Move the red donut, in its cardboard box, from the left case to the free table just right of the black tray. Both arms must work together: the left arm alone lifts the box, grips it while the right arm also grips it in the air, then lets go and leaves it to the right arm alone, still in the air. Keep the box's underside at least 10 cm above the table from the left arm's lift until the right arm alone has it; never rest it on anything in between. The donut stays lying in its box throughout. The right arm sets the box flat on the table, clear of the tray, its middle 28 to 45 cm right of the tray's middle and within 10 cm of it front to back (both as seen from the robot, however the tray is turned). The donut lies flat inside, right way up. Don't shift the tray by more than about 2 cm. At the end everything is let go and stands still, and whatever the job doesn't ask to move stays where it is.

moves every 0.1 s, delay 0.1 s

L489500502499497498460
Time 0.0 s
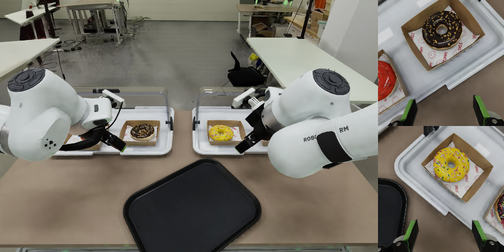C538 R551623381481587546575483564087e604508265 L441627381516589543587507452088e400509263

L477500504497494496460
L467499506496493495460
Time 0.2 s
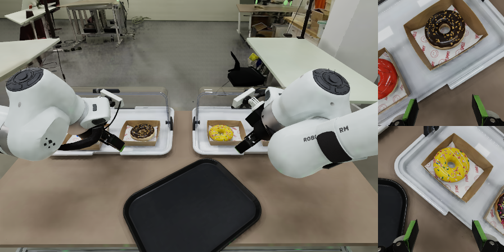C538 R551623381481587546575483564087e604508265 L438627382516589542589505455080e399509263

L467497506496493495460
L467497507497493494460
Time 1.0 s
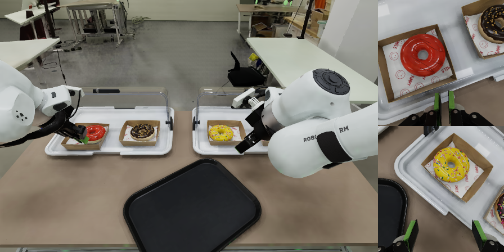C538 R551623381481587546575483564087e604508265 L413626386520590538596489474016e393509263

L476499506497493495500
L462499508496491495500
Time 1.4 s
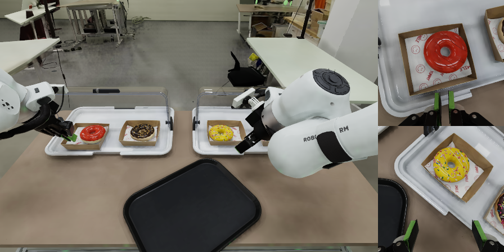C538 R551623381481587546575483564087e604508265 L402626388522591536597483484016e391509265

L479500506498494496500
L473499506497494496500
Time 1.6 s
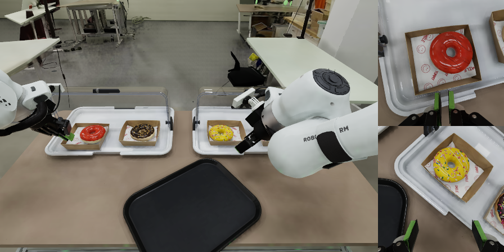C538 R551623381481587546575483564087e604508265 L398626389523591536597480488016e391509265

L480499505497496496500
L486500504498497497500
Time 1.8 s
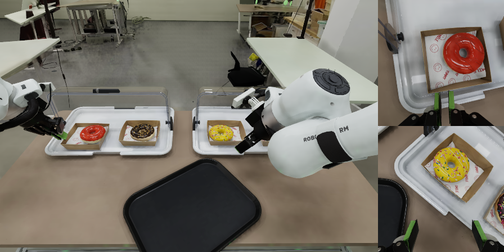C538 R551623381481587546575483564087e604508265 L393626390524591535597477492016e390509267

L488500504499498498500
L491499503499498499500
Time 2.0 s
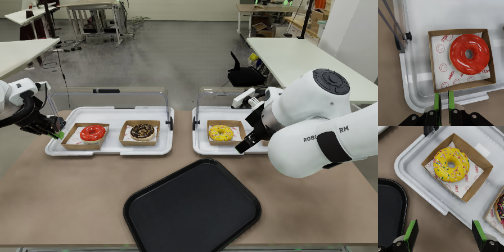C538 R551623381481587546575483564087e604508265 L390626391525591534597475495016e390509268

L492499503499498498500
L492500502
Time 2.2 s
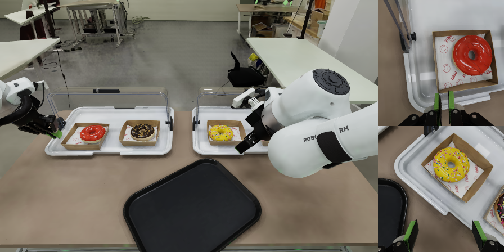C538 R551623381481587546575483564087e604508265 L388625391525591534597474496016e390509268

L493500502499498499500
L493500502
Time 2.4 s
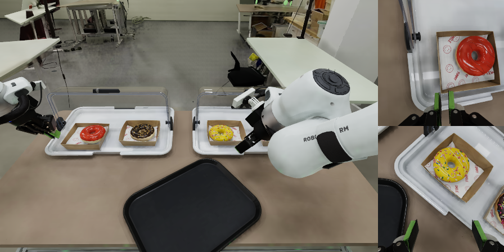C538 R551623381481587546575483564087e604508265 L387625391526591534596474497016e390509269

L493500503499498499500
L495500502
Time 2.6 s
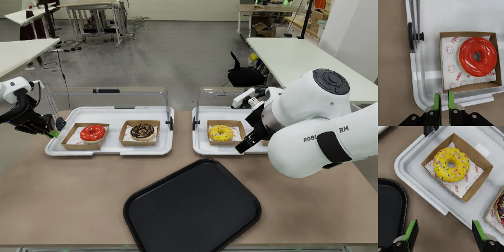C538 R551623381481587546575483564087e604508265 L385626392526591534596473499016e391509270

hold
hold
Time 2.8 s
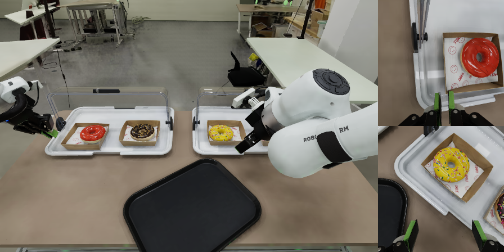C538 R551623381481587546575483564087e604508265 L385626392526591533596473500016e391509270

hold
L503507504
L505515507
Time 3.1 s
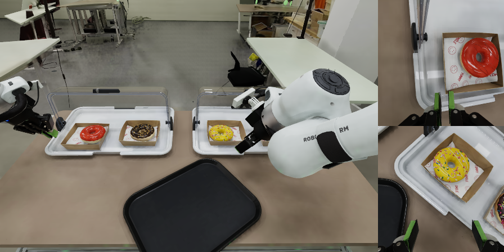C538 R551623381481587546575483564087e604508265 L385626392526591533596472500016e391510271

L506521510
L505519510
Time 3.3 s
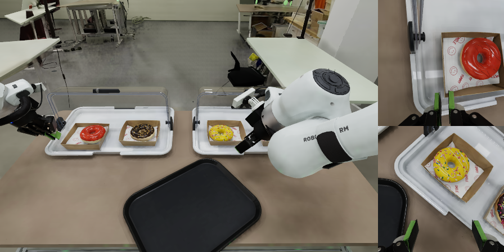C538 R551623381481587546575483564087e604508265 L386629393526591533596472500016e393510274

L504514507
L502511505
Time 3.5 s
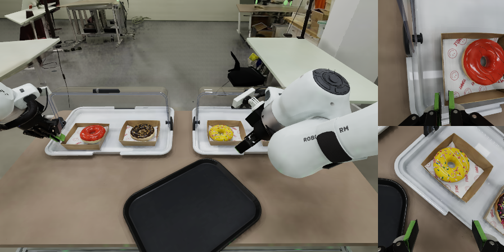C538 R551623381481587546575483564087e604508265 L387633395526591533596473500016e395511279

L502509504
L501507504
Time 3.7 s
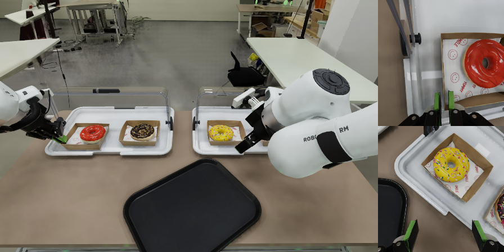C538 R551623381481587546575483564087e604508265 L388635396526591533596472500016e396511281

L502506504
L501506504
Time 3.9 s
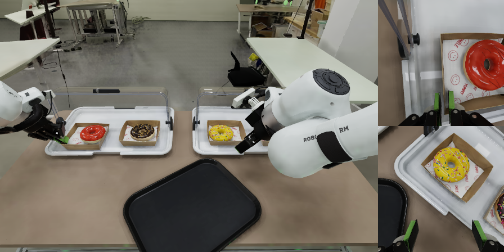C538 R551623381481587546575483564087e604508265 L388637396526591533596472500016e397512283

L501507504
L501506503
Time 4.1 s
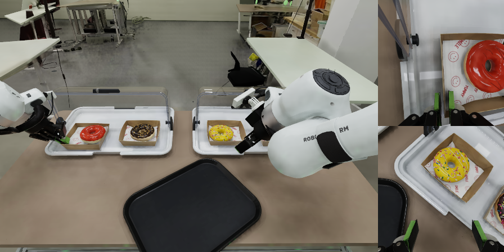C538 R551623381481587546575483564087e604508265 L389638397526591533596472500016e398512284

L501503502501500501485
L500501501501500501485
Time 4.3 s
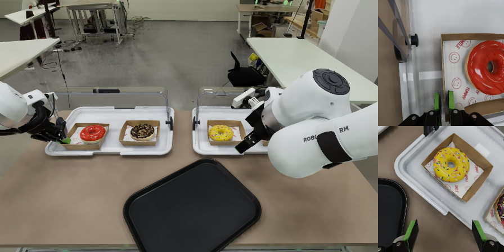C538 R551623381481587546575483564087e604508265 L389639397526591533596473500014e399512285

L500501500501500500488
hold
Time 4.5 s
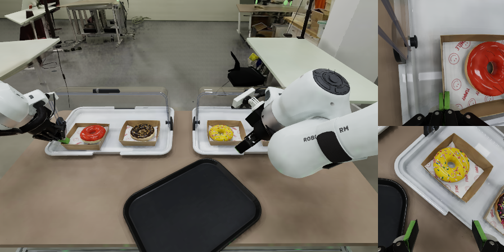C538 R551623381481587546575483564087e604508265 L389639398526591534596473499003e399513286

hold
hold
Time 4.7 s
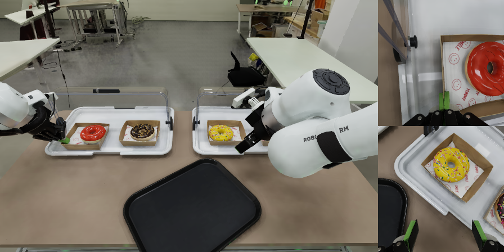C538 R551623381481587546575483564087e604508265 L389639398526590534596472499002e399513286

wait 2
L499491498
L499480497
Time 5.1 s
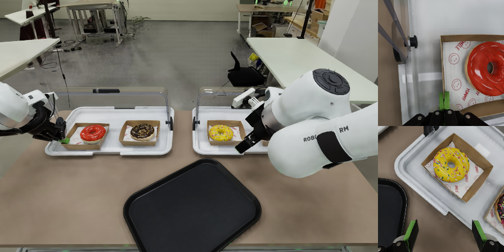C538 R551623381481587546575483564087e604508265 L389639398526590534596473499002e399512285

R498498499499501500460 L500468492
R496496497498502501460 L501463488
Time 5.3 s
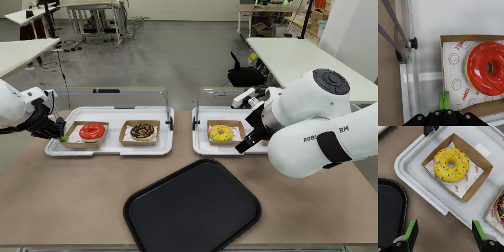C538 R550623381481587546575483564086e604508265 L389635397525590534596473499002e397511281

R494493497497503501460 L501464485
R493491495496504502460 L503465485
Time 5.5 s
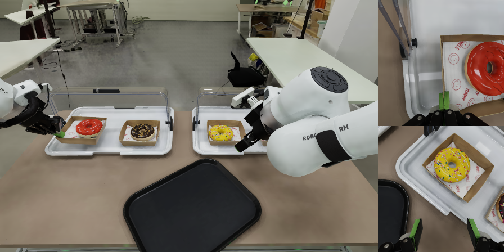C538 R550622381481587545576484563071e604508264 L389628395526590534596473499002e393510274

R490490494495505502460 L504466483
R489489493495506502460 L504466481
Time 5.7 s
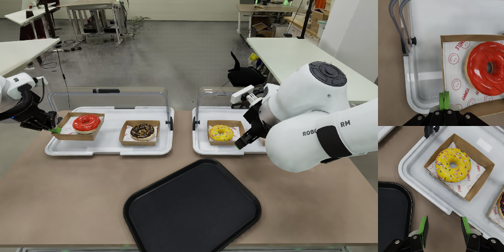C538 R548621380481588543579487561052e604508263 L390621392526590534596473499002e390509266

R493492495497504501468 L502478487
R494492496497504501477 L508480488
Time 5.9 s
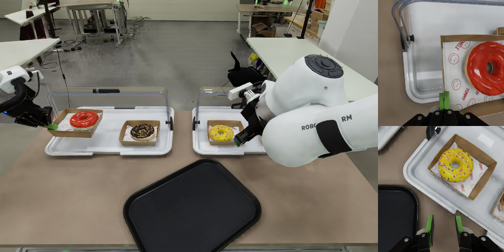C538 R546619379481589541581490558033e604508261 L391615388526590534596473499002e388509259

R493492495496505502487 L516479487
R489488493495505502500 L521470483
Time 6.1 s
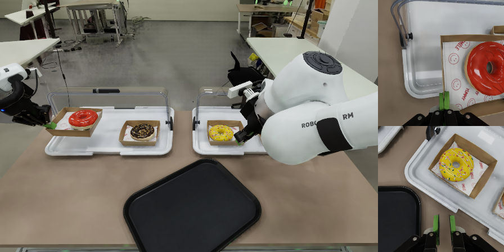C538 R545618378482590540583492556017e604508260 L393612387526590534596473499002e388510255

R493492495496503501500 L509480487
R494493496496504501500 L514492491500499500498
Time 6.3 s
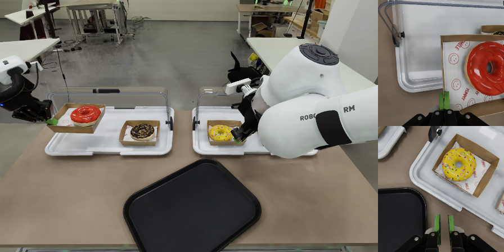C538 R543615377482591537585495553016e605508259 L397606383526590534596472499002e387510249

R491492495496505502500 L526497492
R488488494495505502500 L536492490
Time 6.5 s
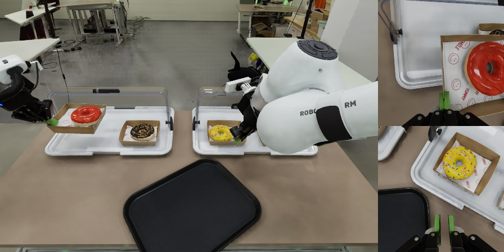C538 R542614376482592535586497551016e605508259 L401606382526590534596472499002e388510247

R489488493495505502500 L533493490
R490489493495506502500 L531496491501498500498
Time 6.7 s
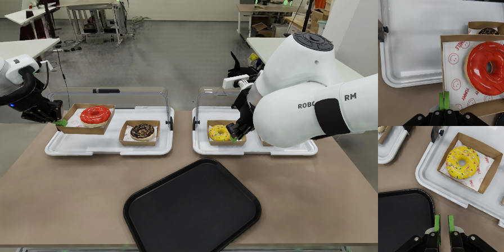C538 R539612375482593533588500547016e604508258 L408605380526590534596472499002e388511245

R489490493495506502500 L535498492
R493493495496503501500 L523497495
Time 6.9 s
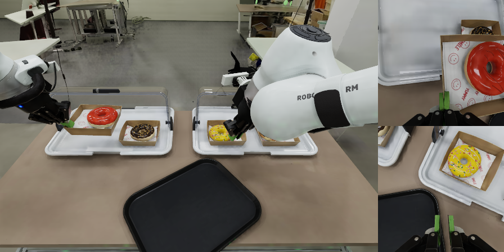C538 R537610373482594530590503543016e604508258 L415605378526590534596473500002e389511243

R494492496496503501500 L521497495
R492491495496505502500 L526497494
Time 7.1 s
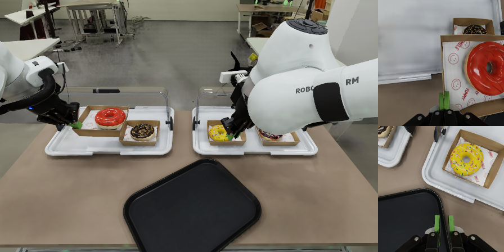C538 R536608372482594528591505541016e604508258 L420605377526590535596473500002e389511242

R489489494495506502500 L538497492
R492493495497503501500 L524497495
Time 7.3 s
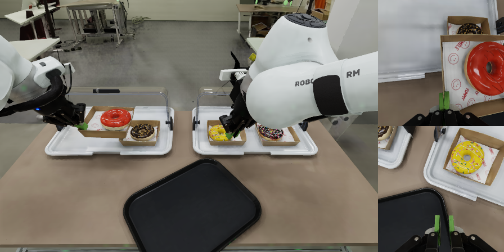C538 R534606372482595526593507537016e604508258 L427605376526590535596473500002e390511242

R493493495497503501500 L520498496
R492492495496505502500 L527498494500498499498
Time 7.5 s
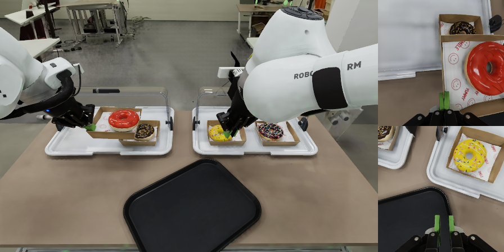C538 R533605371482595524593509535016e604508257 L432605375525590535596473500002e391511242

R489488493494505502500 L538497492
R492492496496503501500 L524498496
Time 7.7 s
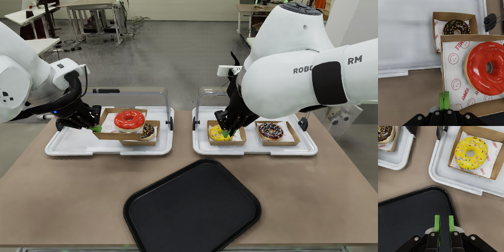C538 R531603369482596522594511531016e604508257 L438604373526590535596472501002e391511242

R492494496497503501500 L521498497
R491493495496505502500 L528497496
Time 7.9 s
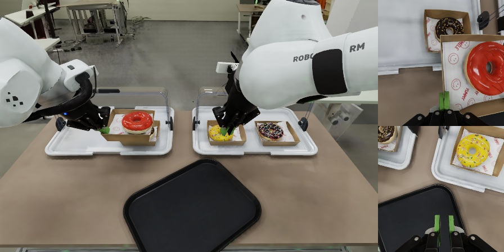C538 R530601369481596520595513528016e604508258 L443605372525590535596472501002e392511242

R489489493495506503500 L539497493
R492492496496503502500 L524498497
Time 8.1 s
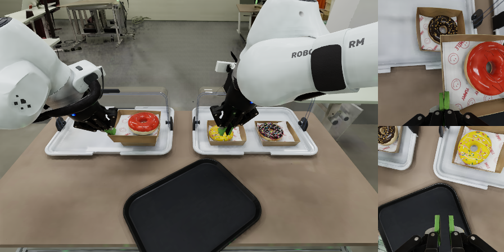C538 R528600367481596518596515524016e604508258 L450604370526590535596472501002e393511243

R492494496496503501500 L521498497
R491493495495505501500 L527497495
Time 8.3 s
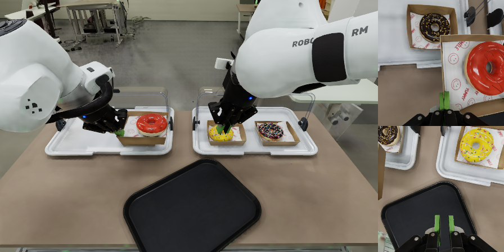C538 R526598366480597516596517521016e603508258 L455605370525590535596472501002e395510244

R488488494495506502500 L538497493500499500498
R492492496497503501500 L524498497
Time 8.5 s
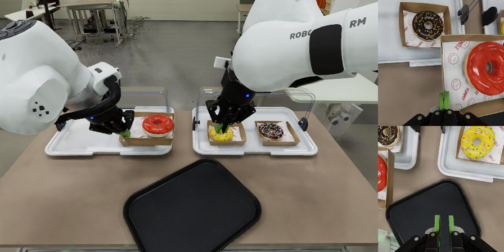C538 R524596365479597513597518517016e603508259 L461605368526590535596472501002e396510244

R493494496497503501500 L520497499
R493494496496504502500 L522497497
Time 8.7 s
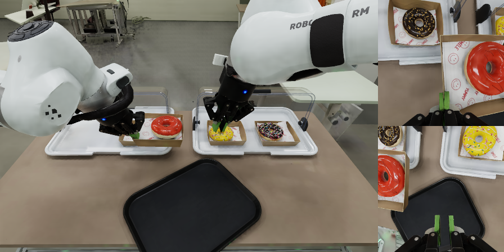C538 R523595365479597512597519514016e603508259 L466605367525590535596472502002e398510246

R491492496496504502500 L528497495501499500498
R493493497497503501500 L521498498
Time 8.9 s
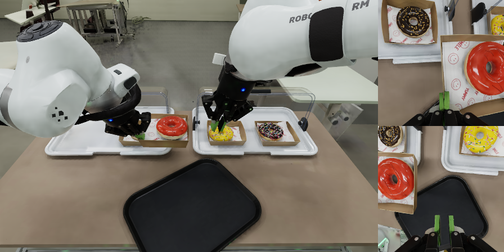C538 R522593364478597510597521511016e603508259 L472604366525590535596472502002e399510246

R494496497498502501500 L513497500
R495496497498502501500 L512497500
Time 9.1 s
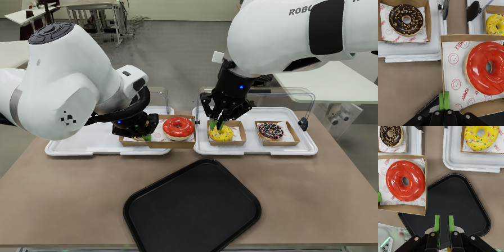C538 R520592363478597509597522508016e602508260 L476605365525590535596472502002e400510247

R496497498 L511498500
R497497498498501500500 L508498500
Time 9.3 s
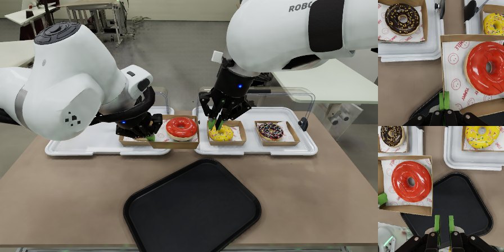C538 R520591363477597508597522507016e602508260 L478604364525590535596472502002e401510248

R497498499 L506498501
R497498499499501501500 L507497501
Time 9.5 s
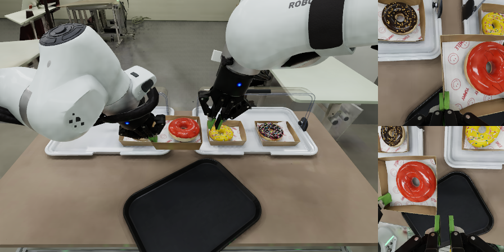C538 R519591362477597507597522506016e602508260 L480605364525590535596472502002e401509248

R497497499499502501500 L507497501
R497498498 L507497501
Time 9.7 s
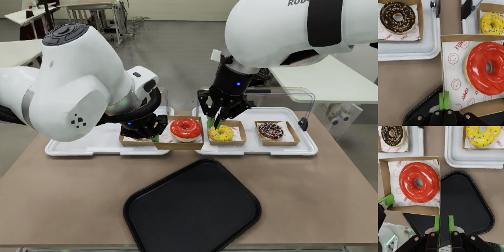C538 R519591362477597507597523505016e602508260 L481605364525590535596472502002e402509249

R498498498 L504497501
L502498501
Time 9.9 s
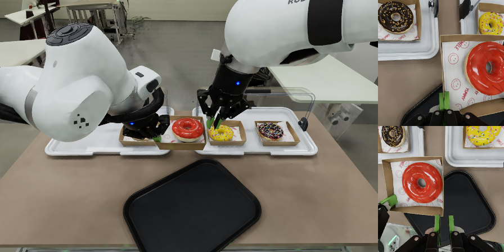C538 R518590362477597507597523504016e602508260 L482605363525590535596472502002e402509249

L499498502
L499497502
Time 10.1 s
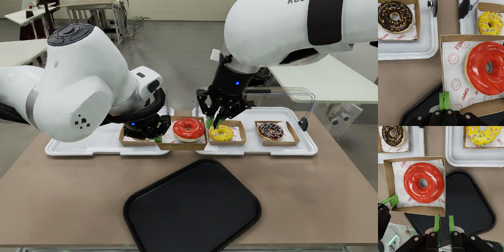C538 R518590362477597507597523504016e602508260 L483604364525590535596472502002e402509249

L500497502
L500497502
L500497502
L500498502
L500498502
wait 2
L500498501
hold
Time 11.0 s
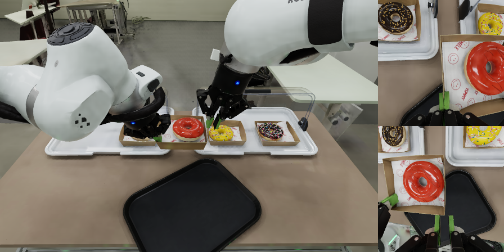C538 R518590362477597506597523504016e602508260 L483604364525590536596472502002e402509249

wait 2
R499509500500501501500
R498518501500501502500
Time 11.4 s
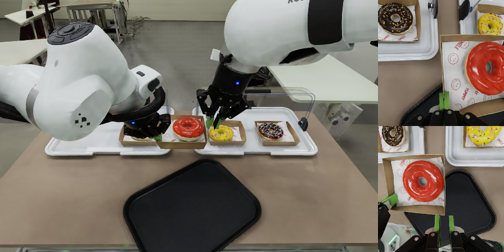C538 R518590362476597506597523504016e602508260 L483604364525590536596472502002e402509249

R496525502
R495522503
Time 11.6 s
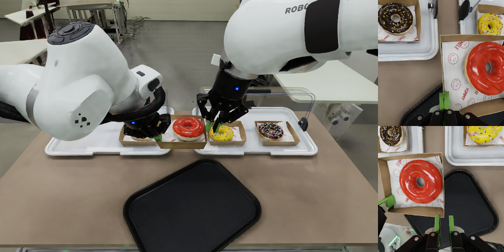C538 R518594362475597506597524503016e602508261 L483604364525590536596472502002e402509249

R494517503
R496513502500500501500
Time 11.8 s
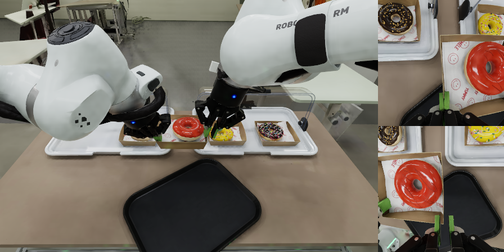C538 R517599362475597506597525503016e601508262 L483604364525590536596472502002e402509249

R497511501
R498509502
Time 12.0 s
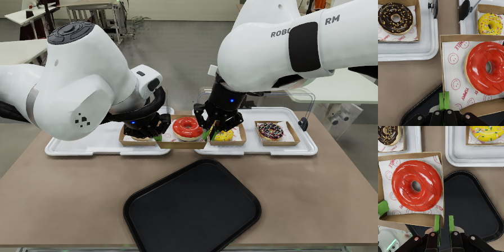C538 R516601362475597506597525503016e601508263 L483604364525590536596472502002e402509249

R497508502
R497508502
